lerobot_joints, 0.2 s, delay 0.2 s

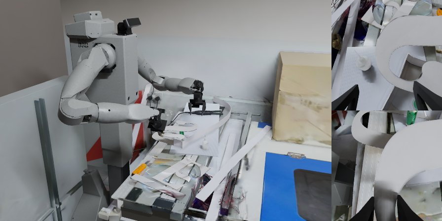R joints -25 -66 55 120 -24 -24 49, 371 -132 165, -7 67 -74, 100 4 -5, 28. L joints 18 43 -28 -104 9 32 63, 534 111 207, 12 -74 -66, -99 -16 0, 69. Camera 953 -1662 890, -32 88 -34, 94 34 0
{"right_j1.pos": -24.7, "right_j2.pos": -66.3, "right_j3.pos": 54.8, "right_j4.pos": 119.6, "right_j5.pos": -24.2, "right_j6.pos": -24.2, "right_j7.pos": 49.0, "right_grip.pos": 31, "left_j1.pos": 18.2, "left_j2.pos": 42.6, "left_j3.pos": -28.0, "left_j4.pos": -104.2, "left_j5.pos": 8.9, "left_j6.pos": 31.9, "left_j7.pos": 63.4, "left_grip.pos": 77}

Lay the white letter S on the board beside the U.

{"right_j1.pos": -25.2, "right_j2.pos": -65.5, "right_j3.pos": 55.0, "right_j4.pos": 119.5, "right_j5.pos": -23.6, "right_j6.pos": -24.6, "right_j7.pos": 49.3, "right_grip.pos": 0, "left_j1.pos": 19.6, "left_j2.pos": 42.5, "left_j3.pos": -29.0, "left_j4.pos": -103.4, "left_j5.pos": 8.6, "left_j6.pos": 31.1, "left_j7.pos": 64.7, "left_grip.pos": 76}
